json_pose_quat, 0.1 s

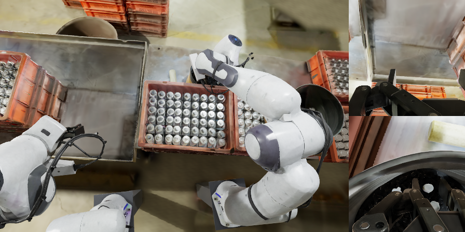R 624 -182 96, -4 34 -94, 98 18 3, 34. L 349 361 360, 48 1 -88, 1 100 2, 88. Camera 169 27 1027, 27 -8 -96, -10 -99 5
{"right": {"position": [0.624, -0.182, 0.096], "rotation": [0.126, -0.630, -0.757, -0.122], "gripper": 0.034}, "left": {"position": [0.349, 0.361, 0.360], "rotation": [0.249, 0.005, 0.968, 0.008], "gripper": 0.088}}

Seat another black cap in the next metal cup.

{"right": {"position": [0.624, -0.180, 0.093], "rotation": [0.120, -0.632, -0.755, -0.127]}}
